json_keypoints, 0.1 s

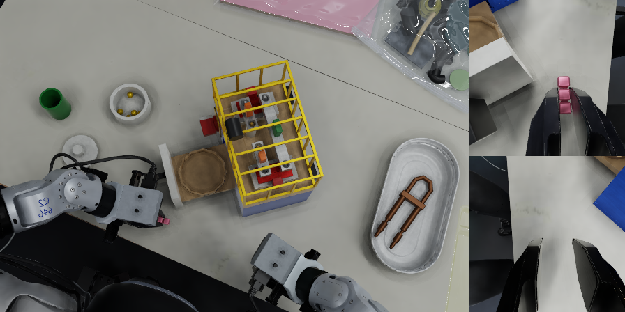R 178 -69 62, 11 66 -74, 99 -17 0, 24. L 181 109 39, 10 -65 -75, -99 -16 1, 9. Camera 101 -53 940, 24 9 -97, 37 -93 0
{"right": {"points": [164.5, -148.1, 150.9, 155.9, -65.2, 61.7, 199.5, -72.7, 61.6]}, "left": {"points": [169.1, 187.4, 128.9, 167.1, 107.0, 38.6, 195.9, 111.7, 38.5]}}

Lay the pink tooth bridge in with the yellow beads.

{"right": {"points": [164.5, -148.1, 150.7, 155.0, -65.1, 61.7, 199.9, -72.7, 61.5]}, "left": {"points": [180.4, 222.8, 137.0, 187.0, 140.2, 49.6, 206.5, 144.6, 49.2]}}
